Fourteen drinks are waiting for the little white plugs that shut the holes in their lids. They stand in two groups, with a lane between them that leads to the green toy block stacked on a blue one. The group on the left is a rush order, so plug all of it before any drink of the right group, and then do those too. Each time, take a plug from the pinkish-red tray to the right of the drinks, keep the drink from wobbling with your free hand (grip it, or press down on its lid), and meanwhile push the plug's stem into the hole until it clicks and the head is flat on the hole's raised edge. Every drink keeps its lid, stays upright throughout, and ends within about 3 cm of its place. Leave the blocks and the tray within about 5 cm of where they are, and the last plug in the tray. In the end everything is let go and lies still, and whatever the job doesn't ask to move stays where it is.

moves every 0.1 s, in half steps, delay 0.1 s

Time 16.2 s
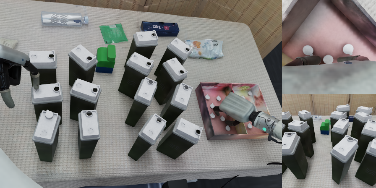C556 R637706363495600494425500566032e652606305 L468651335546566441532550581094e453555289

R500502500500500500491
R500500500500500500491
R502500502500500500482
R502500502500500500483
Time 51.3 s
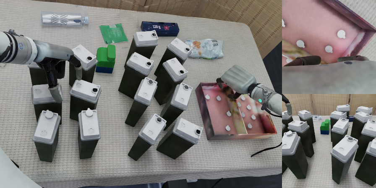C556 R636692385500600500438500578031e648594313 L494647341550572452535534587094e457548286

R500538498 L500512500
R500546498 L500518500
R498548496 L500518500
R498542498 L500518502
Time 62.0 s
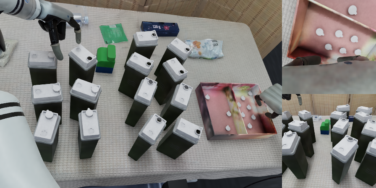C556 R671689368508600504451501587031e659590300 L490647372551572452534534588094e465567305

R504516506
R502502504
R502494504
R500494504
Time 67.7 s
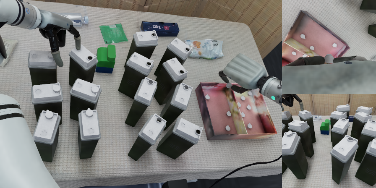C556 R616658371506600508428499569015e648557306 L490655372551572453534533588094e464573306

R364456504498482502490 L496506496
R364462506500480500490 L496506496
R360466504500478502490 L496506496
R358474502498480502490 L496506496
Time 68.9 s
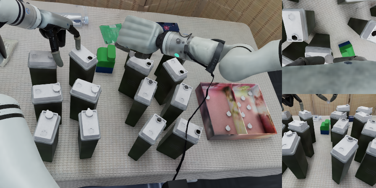C556 R530644375502600509405499532015e608555323 L490655372551572453534533588094e464573306

R370524503500480498490 L496506496
R406538501500486498490 L496506496
R444546500500492500490 L496506496
R478542498 L496506496
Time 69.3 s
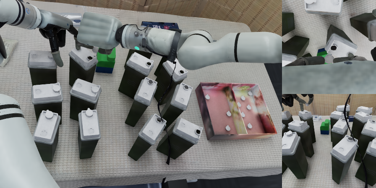C556 R507649376502600510402500521015e596566327 L490655372551572453534533588094e464573306

R494528498 L496506496
R502518502 L496506496
R502516502 L496506496
R504516502 L496506496
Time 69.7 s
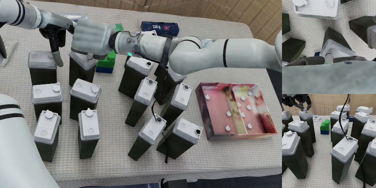C556 R505655375502600509402500519015e594572329 L490655372551572453534533588094e464573306

R502514500 L496506496
R502514500 L496506496
R502516498 L496506496
R504514498 L496506496
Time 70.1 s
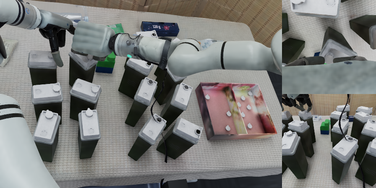C556 R505656376501600510402500520015e594574329 L490655372551572453534533588094e464573306

R506514496 L496506496
R506510496 L496506496
R506508496 L496506496
R506508496 L496506496
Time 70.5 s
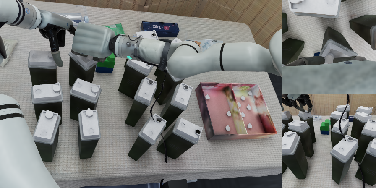C556 R505657376501599510402499520015e594575329 L490655372551572453534533588094e464573306

R506508496 L496506496
R506508496 L496506496
R506508496 L496506496
R506508498 L496506496
R504508498 L496506496
R504510498 L496506496
R504510498 L496506496
R506510496 L496506496
R506510496 L496506496
R506510498 L496506496
R506510498 L496506496
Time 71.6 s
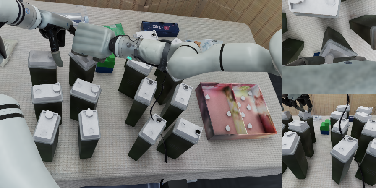C556 R505657376501599510402499520015e594575329 L490655372551572453534533588094e464573306

R506510496 L496506496
R506510496 L496506496
R504510498 L496506496
R506510498 L496506496
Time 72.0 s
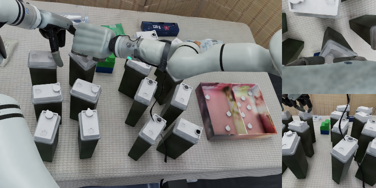C556 R505657376500599510402498520015e594575329 L490655372551572453534533588094e464573306

R504506498498500496526 L496506496
R500500500498500496526 L496506496
R502500500498500498515 L496506496
R500496502 L496506496
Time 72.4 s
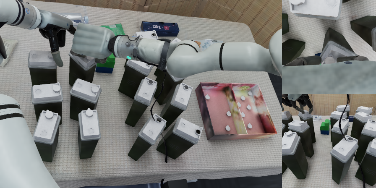C556 R505658375502600509402501519030e594575329 L490655372551572453534533588094e464573306

R500488504 L496506496
R500482502 L496506496
R516464505500508500500 L496506496
R532452506498514502500 L496506496
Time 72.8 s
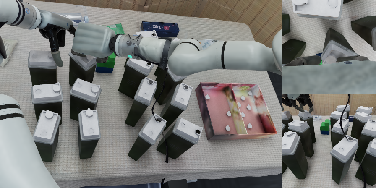C556 R506656375503600507402501520031e594572328 L490655372551572453534533588094e464573306

R573450511496530504500 L498498498
R607458509492544505500 L500492500
R627468511492552505500 L506474494
R631472511493554509500 L513458487500502502500
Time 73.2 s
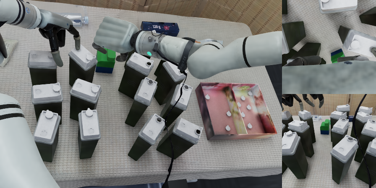C556 R523649375502600501410501543031e594555323 L490654371551572452534534588094e465571306

R633482509491556509500 L537452459502508500500
R633486509491556511500 L560456434502512500500
R631490507493554513500 L580464414500514496500
R635496507495556512500 L586470410502516498500
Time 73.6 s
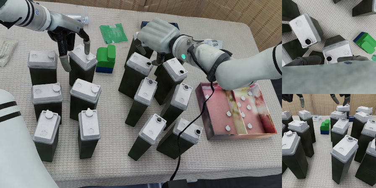C556 R550647375494600493433501574031e599546317 L498646361547572450539534585094e466557300

R635504505495556512500 L588478406500516498500
R635510505495556512500 L590478405500514498500
R635516503497554512500 L588486406500514498500
R635522503499554512500 L588490406500516498500
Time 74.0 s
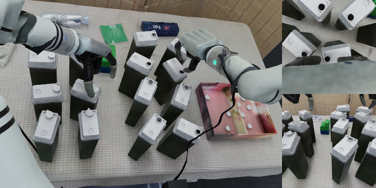C556 R578649375482598493468501595031e606545317 L516642342541572445549533580094e466545292

R632528499499554512500 L587498404500516498500
R632532499501554512500 L587504404500516500500
R630542495503554512500 L576512414498512500500
R630548493503552512500 L565518429496510500500
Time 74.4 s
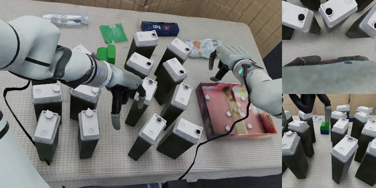C556 R604656375470596502507500600031e614550320 L533643322534573441559533574094e465542288

R626552493503550512500e553556516 L543520453496506500500
R626554493505552512500 L526516472
R620560492507550512500 L511508489
R618564492507548510500 L508500495
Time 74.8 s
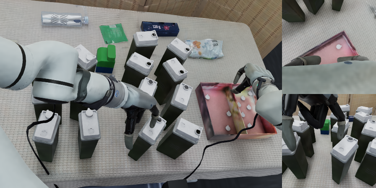C556 R630667373464592516543501590031e624562323 L540647314531573439561534571094e460548290

R614568490509548509500
R612572490509548509500 Le508494501
R590576492506538506500 Le508494501
R570576495506528506500 L504496498
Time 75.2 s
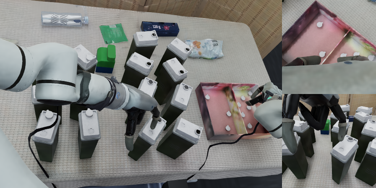C556 R654681371467588533571500571031e631576324 L541647314530573439562534571094e460549290

R536560497504516504500e520562493
R518540497502508500500
R502516506
R502504504
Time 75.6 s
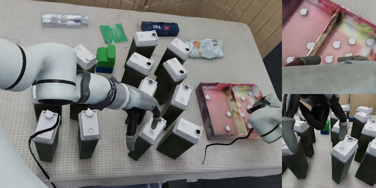C556 R661692370469587538578500563031e634588323 L541647313531572438562534571094e460549290

R500496504
R500498504
R500498504
R500496504
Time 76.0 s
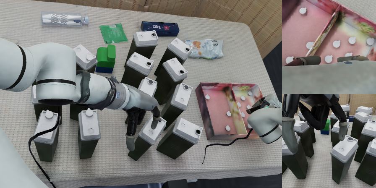C556 R661693370469587539578500563031e634588323 L541647313531572438561534571094e460549290

hold
hold
hold
R500510502 L500504500e510494503
R500522502 L500506500e504502506
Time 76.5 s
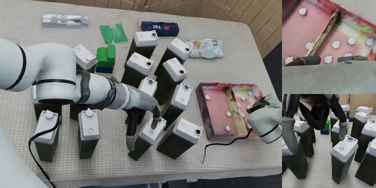C556 R661692370469587539578500563031e634589323 L541647313531573439562534571094e460549290

R498538498 L502510500
R498548498 L500516502
R498548498 L500518502
R498542496 L502518502e458560503
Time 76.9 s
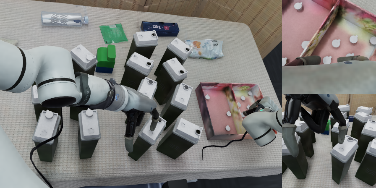C556 R661700371469587540578499562031e633595323 L541650313530572438562534570094e459552292

R500532496 L502516500e454564499
R500524498 L500514506e478538502
R500514498 L498514502506508502500
R500510498 L500512500
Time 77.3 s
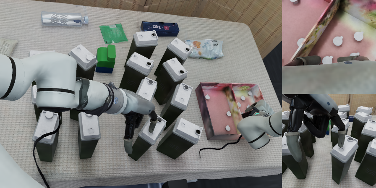C556 R661705370469586540578500562031e633601322 L541653313531572438562534571094e453561292

R502506498498500500491 L500506502e488522499
R502502498498498500491 Le488518497
R502500498500500500482
R504500500500500500483
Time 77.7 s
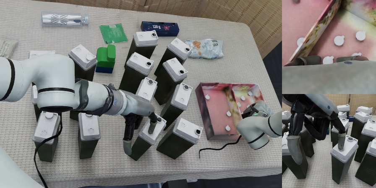C556 R660706370468587539578500563023e632602322 L541654313531572438563534570094e452563293

R502500498500500500489
R502500498500500500494
R502500500500500500494
R502490500500500500494 L500504502
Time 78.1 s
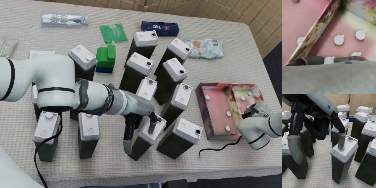C556 R661706370468587539578500563017e633601322 L541654313531572438562534570094e452564293

R500482500 L500508500
R500458504 L498508500
R498438504 L496506500
R500430506 L494506500
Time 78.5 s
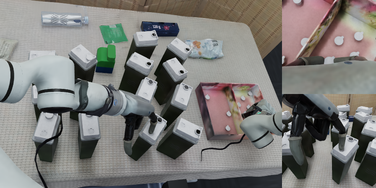C556 R661701370468587538578501563016e634596323 L541654313531572438562534570094e451565293

R500434504 L492508499
R500462502 L494508498
R500486502 L494506498
R496500500 L494506498
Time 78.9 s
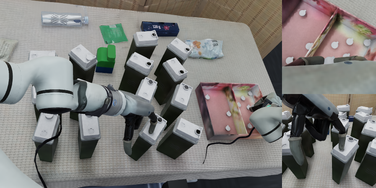C556 R661691370469587539578500563016e635587323 L541655313532572438563533571094e451566293

L492508499
L492508501
L492506501
L492506501
L492508501
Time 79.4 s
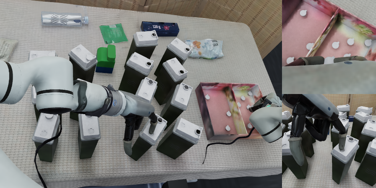C556 R661691370468587539578500563016e635587323 L541655313532571438563533570094e451566293

L494508500
L492506501
L492506501
L492508501
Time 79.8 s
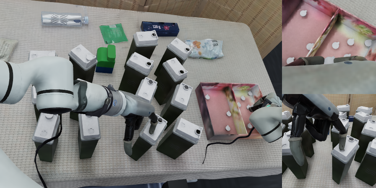C556 R661691370468587539578500563016e635586323 L541655313532571438563533570094e451566293

L492506501
L492506501
R496486498500498500490 L492508501
R494472496500496500490 L494508500
R469448490502476500490 L492506501
R447432482502458500490 L492506501
